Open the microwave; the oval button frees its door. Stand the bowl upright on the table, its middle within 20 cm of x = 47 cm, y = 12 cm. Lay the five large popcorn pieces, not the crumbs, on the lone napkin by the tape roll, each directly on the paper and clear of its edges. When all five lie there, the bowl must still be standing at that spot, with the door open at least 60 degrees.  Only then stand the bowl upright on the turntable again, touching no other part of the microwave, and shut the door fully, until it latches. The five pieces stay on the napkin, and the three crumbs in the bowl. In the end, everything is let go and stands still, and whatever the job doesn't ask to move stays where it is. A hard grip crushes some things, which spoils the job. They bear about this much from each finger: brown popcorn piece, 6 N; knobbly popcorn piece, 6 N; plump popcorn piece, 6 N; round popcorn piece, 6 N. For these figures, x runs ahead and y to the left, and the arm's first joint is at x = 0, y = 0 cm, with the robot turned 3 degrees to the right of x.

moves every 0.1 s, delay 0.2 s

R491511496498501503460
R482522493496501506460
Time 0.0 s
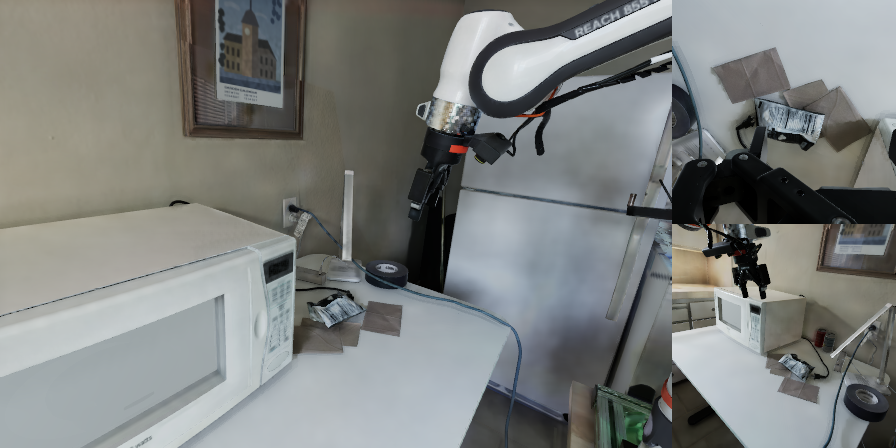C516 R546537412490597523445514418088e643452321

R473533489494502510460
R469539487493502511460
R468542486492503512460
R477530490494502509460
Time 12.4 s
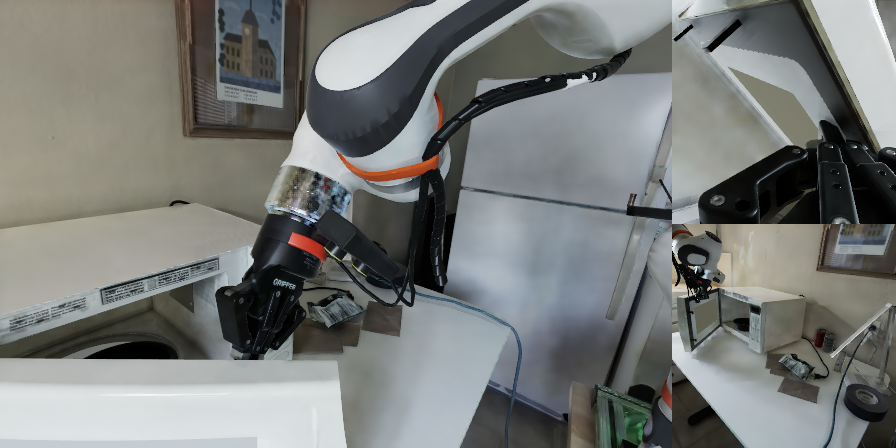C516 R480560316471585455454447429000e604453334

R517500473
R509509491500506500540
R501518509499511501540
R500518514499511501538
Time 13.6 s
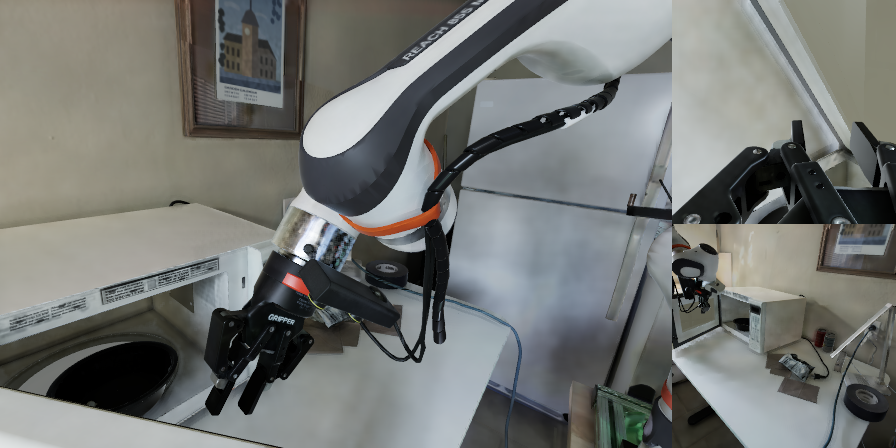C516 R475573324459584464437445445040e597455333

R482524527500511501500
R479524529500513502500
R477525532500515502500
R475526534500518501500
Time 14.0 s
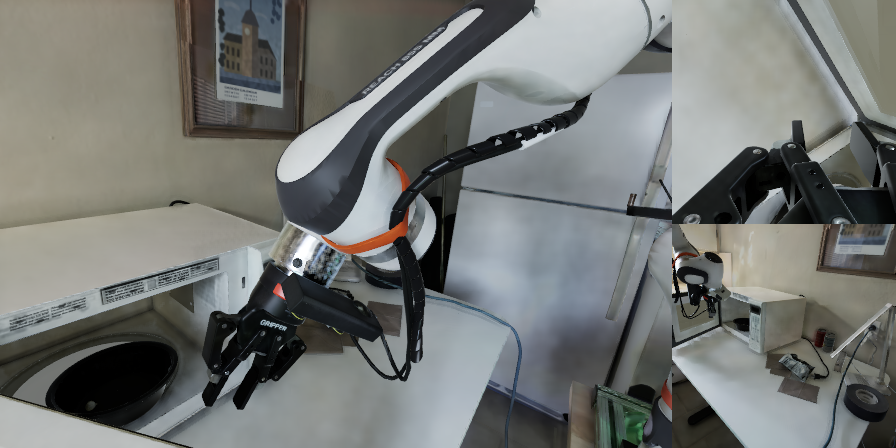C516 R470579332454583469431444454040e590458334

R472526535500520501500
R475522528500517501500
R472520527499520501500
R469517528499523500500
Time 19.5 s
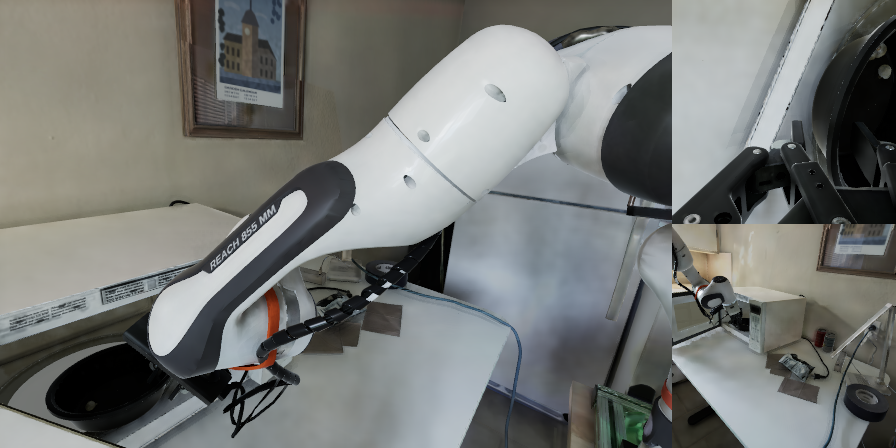C516 R435603360447584510417446517037e558489321

R488507505500500500472
R489506505500500501481
R491507505500500500490
R492507504500500500490
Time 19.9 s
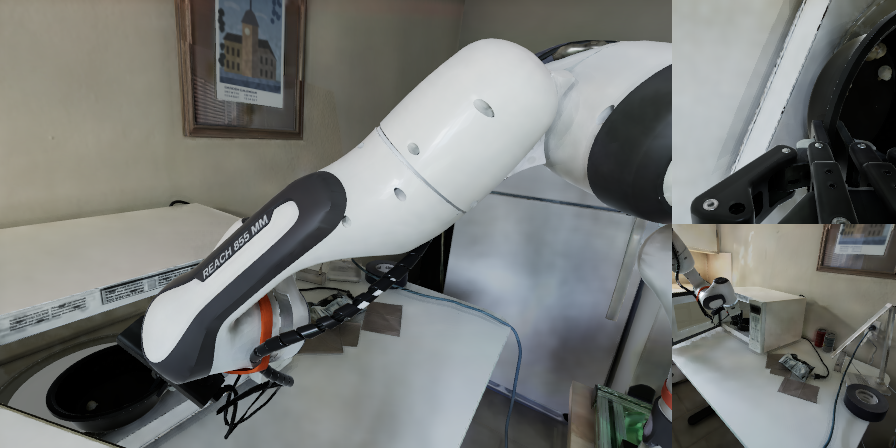C516 R433603361447584510417446518010e556491321

R494507503500500500490
R497506501
R500506501
R502506500
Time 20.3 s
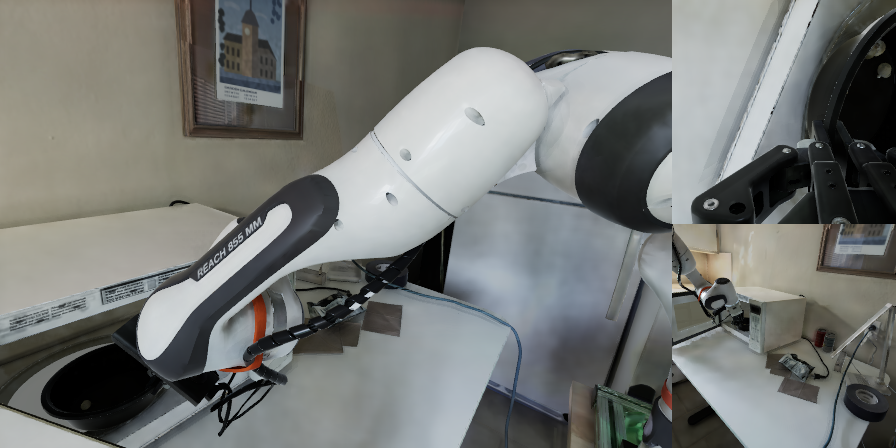C516 R431604362447584510418446518009e555493322

R503506500
R503497500
R503489500
R509486498501495500490
R515483497501490501490
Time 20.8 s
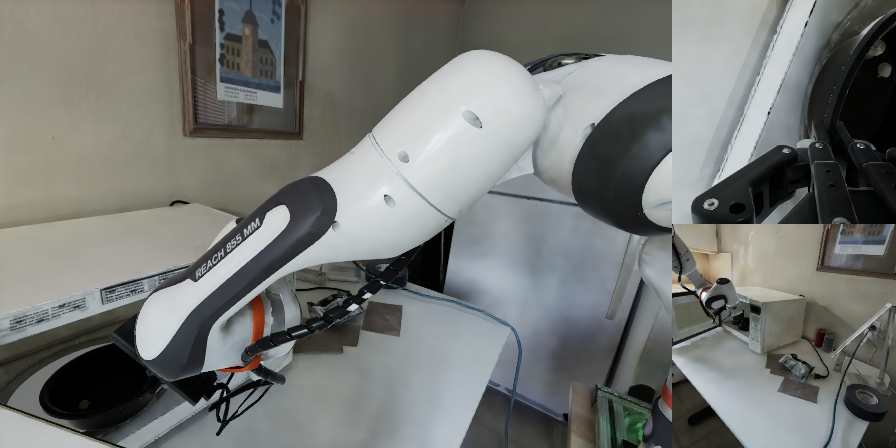C516 R430604362447584510418446518009e555493322

R525481493501483502490
R535480490500477504490
R547479486500474503490
R556478482500472503490
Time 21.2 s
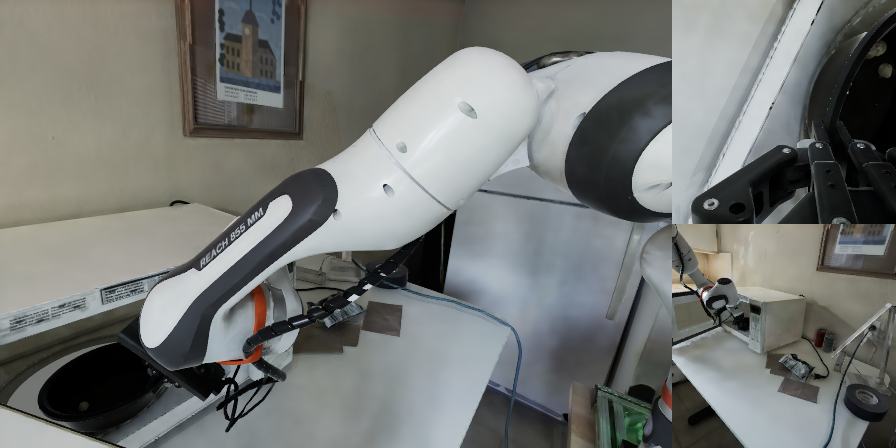C516 R432603362445584505417445507010e557490328

R548478484501479502490
R551478481502480502490
R554480479502479501490
R552483478502480501490
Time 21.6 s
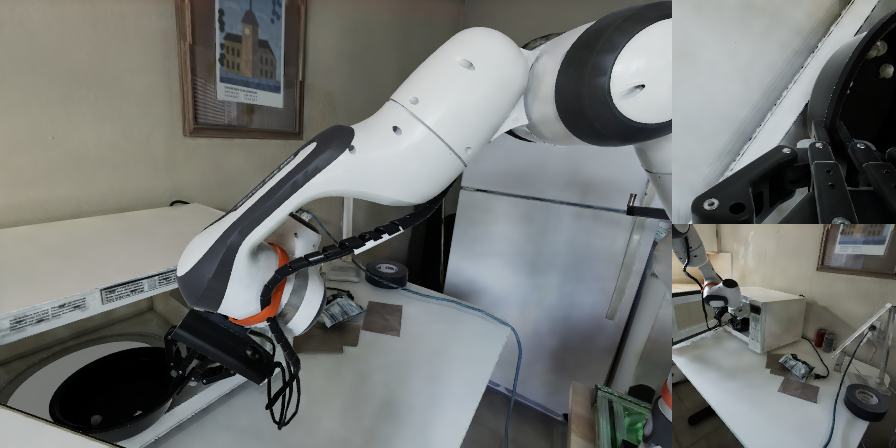C516 R442602361444582491418443490010e562482340

R556484484501480501490
R560484489501480501490
R562485492501480501490
R565485496501482501490
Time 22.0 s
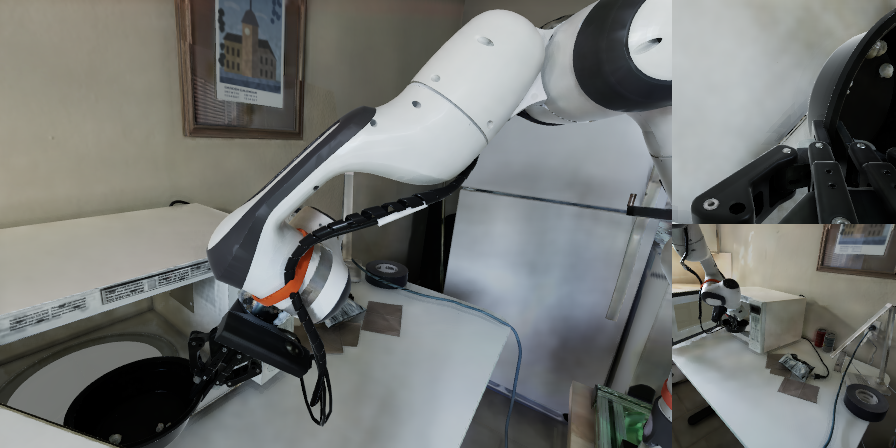C516 R454602357447583481421444475010e568475344

R565485499501483502490
R565486500502483502490
R552485498502487502490
R551486501502488502490
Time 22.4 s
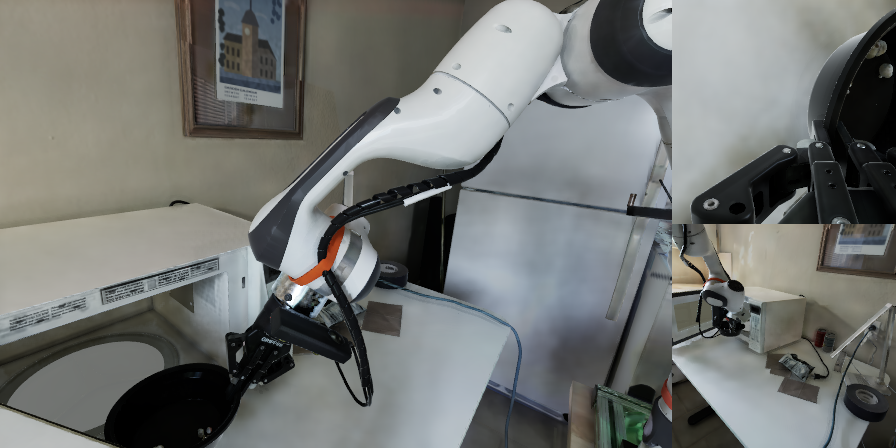C516 R469603359451583472426444462010e575470348

R552487503502488502490
R557489506502487502490
R548488506502490502490
R549489509502490502490
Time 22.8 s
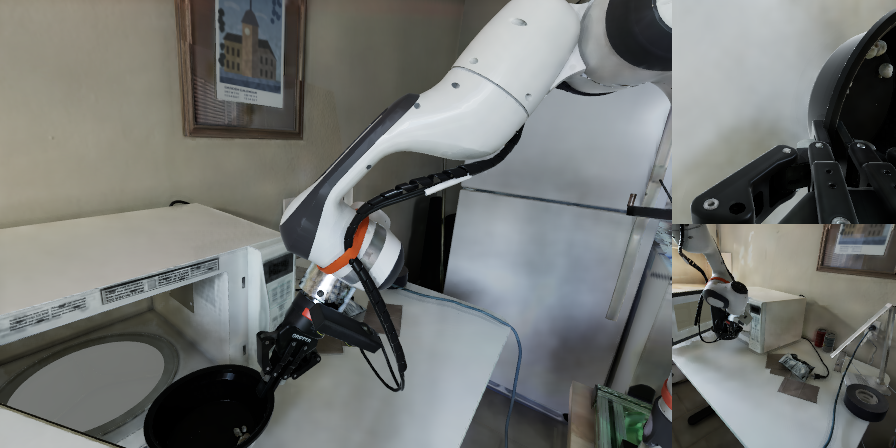C516 R480603361454582467431443455009e580466350

R550489511502490502490
R554490513502489502490
R546489510502491502490
R545489513502491502490
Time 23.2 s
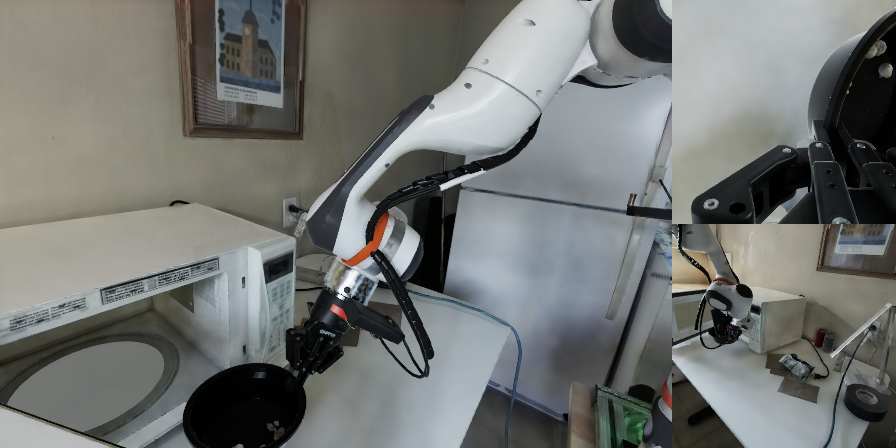C516 R491604366457582463435443450009e585464352

R546490515503491502490
R549491518503491502490
R541490514503493502490
R540490516502494502490
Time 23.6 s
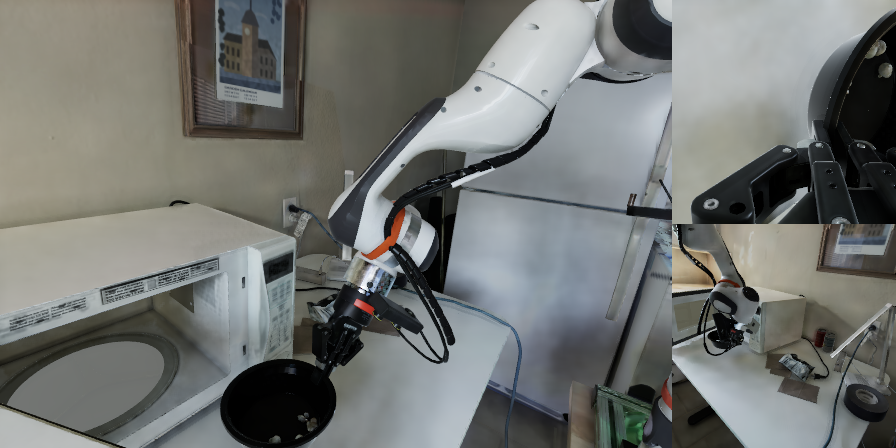C516 R502605372459582460438443446009e589462354

R539490519502494502490
R542491523502494502490
R534490518502495502490
R534491519502496503490
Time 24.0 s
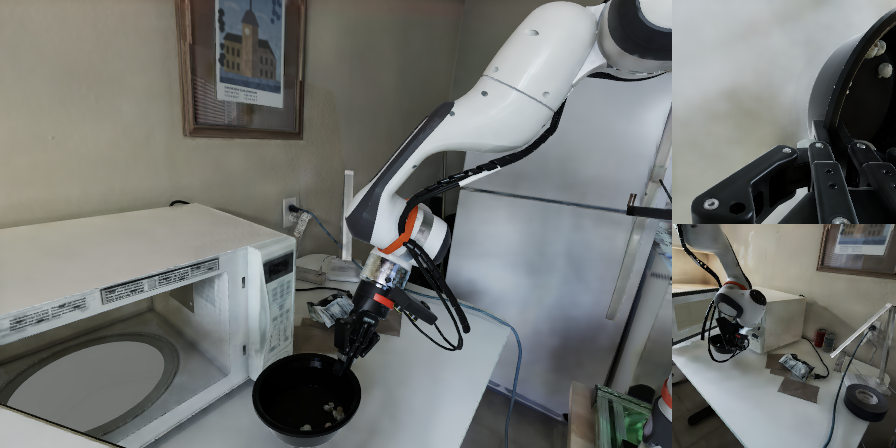C516 R511606380461582458440443443009e591461357

R534491521502496503490
R537492525502495502490
R530492519502496502490
R530493521502496503490
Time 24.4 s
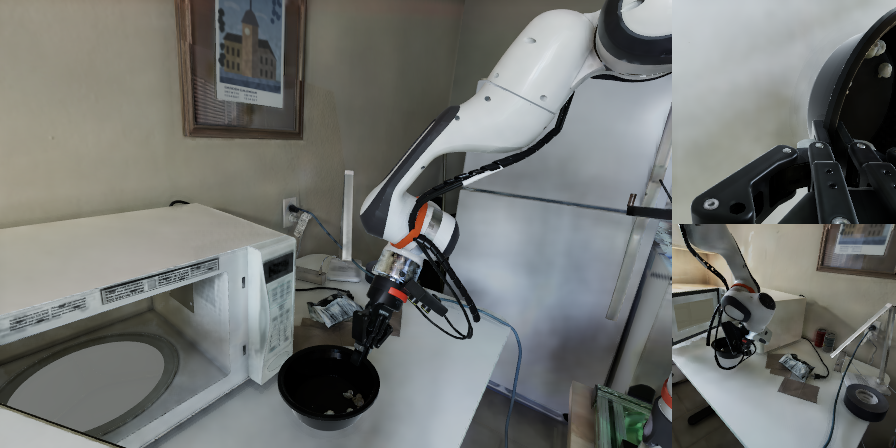C516 R520606388462582457442443442009e594461359

R529493523502496503490
R531495528502496503490
R524495523502496502490
R524496525502496502490
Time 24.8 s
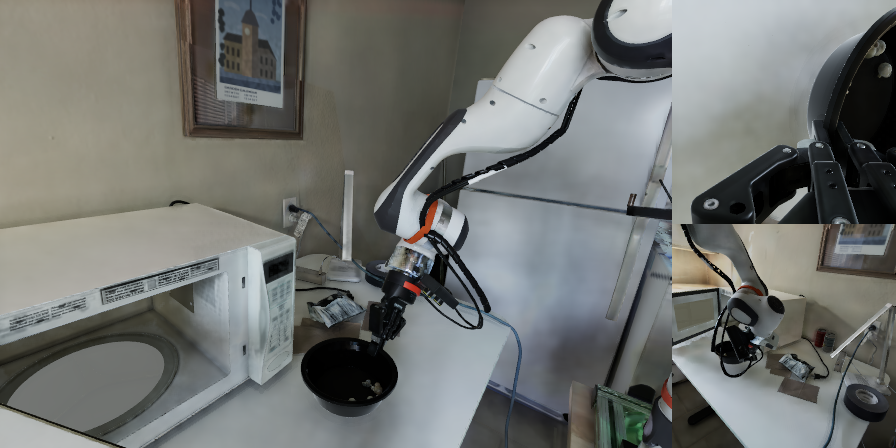C516 R529606396463582457443443441009e596461362

R525498527502496502490
R528499530502496502490
R522499524502496503490
R522501525501496503490
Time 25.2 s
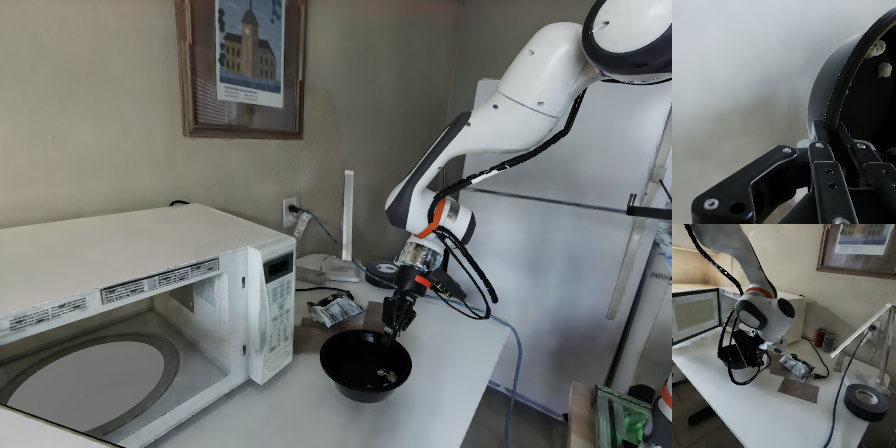C516 R536607405464583457443444440009e597462366

R520503523501496503490
R519505523502496502490
R513503516502496502490
R508506510502496502490
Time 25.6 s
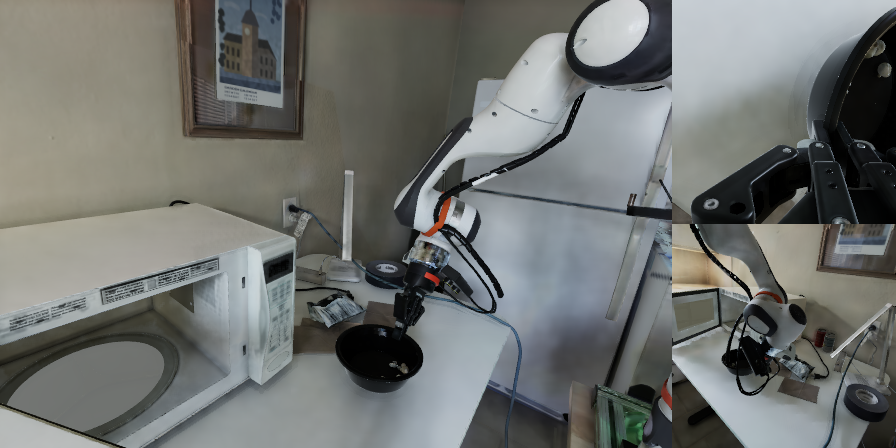C516 R544609413464582456444443440009e598464370

R504508506502497502490
R503509504502497502490
R502507504502497503490
R501506503502498503490
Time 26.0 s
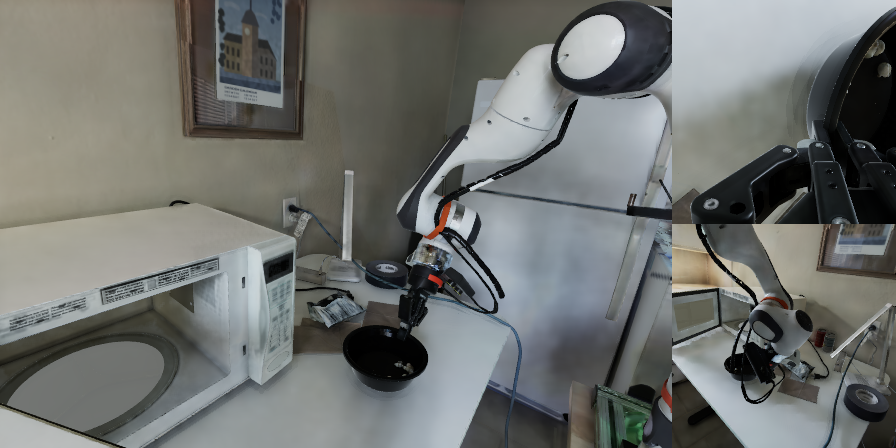C516 R546613416465582455445443439009e596467373

R499504503502498503490
R497503502502499503491
R496503502502499504490
R495504501503499504491
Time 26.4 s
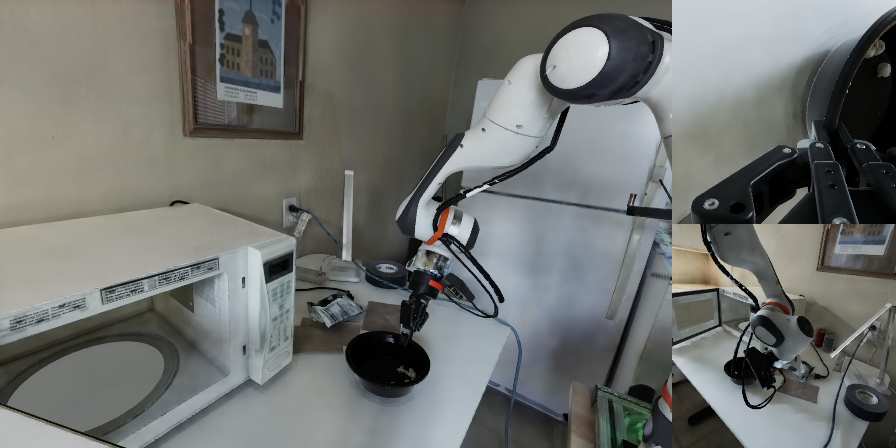C516 R548616416466582455445443439009e595469375

R495503501503499504490
R496502500503499503490
R496502500502500503490
R496502500502500503490
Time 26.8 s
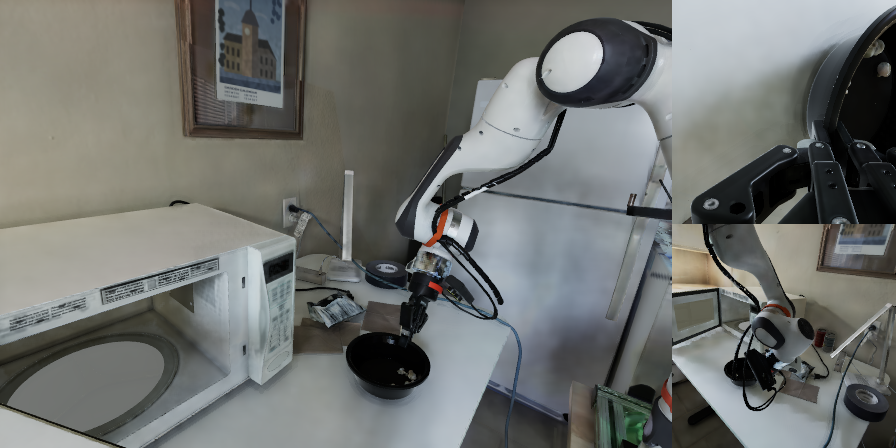C516 R547617417465582454446443438009e595470376

R496502500502500503490
R496502500502500503490
R497502500502500502491
R498502500
R498502500
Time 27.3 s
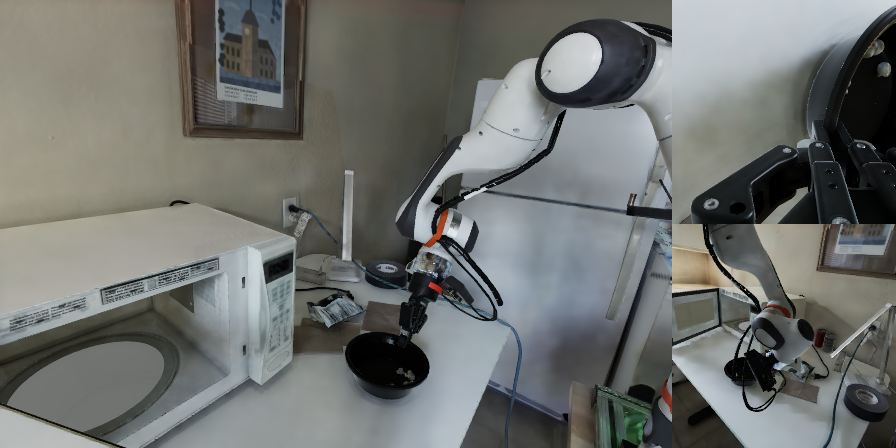C516 R547617417464581455447442438009e595470376

R498502500502500501525
R499502500502500500525
R500502500502500500524
R500499500501500500516
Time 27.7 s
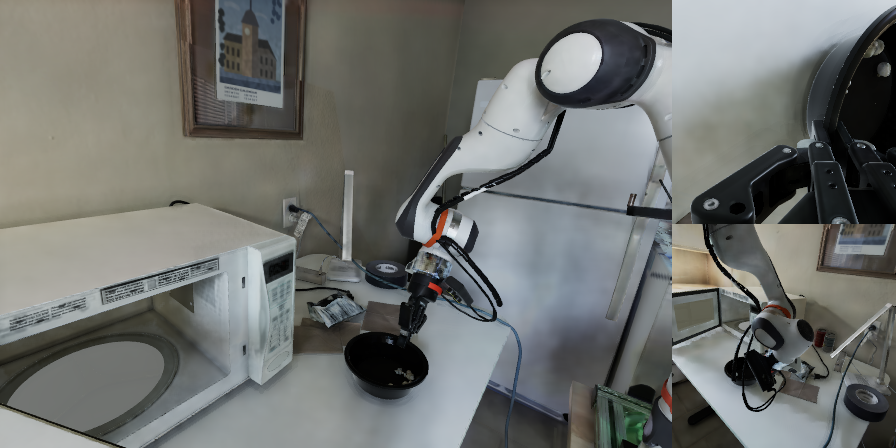C516 R546618417464582455447442438018e595470376

R500496500501500501507
R500494500
R500494500
R500494499
